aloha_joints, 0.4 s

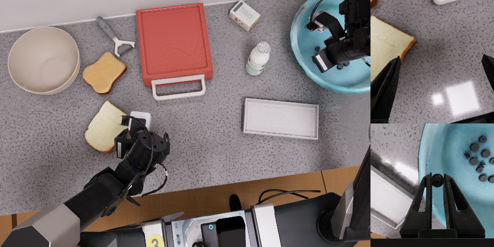R joints -5 119 -104 55 10 -31, 416 -337 144, 24 12 -96, 46 -89 0, 12. L joints -48 92 -47 5 24 -23, 280 126 144, 62 -16 -76, -25 -97 0, 94. Camera 109 54 987, 22 -3 -98, -15 -99 0
[-0.836, 1.608, -0.821, 0.082, 0.411, -0.406, 0.99, -0.092, 2.070, -1.813, 0.967, 0.171, -0.533, 0.12]

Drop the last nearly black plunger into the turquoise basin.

[-0.836, 1.608, -0.821, 0.082, 0.411, -0.406, 1.00, -0.199, 2.252, -1.977, 0.978, 0.200, -0.621, 0.06]
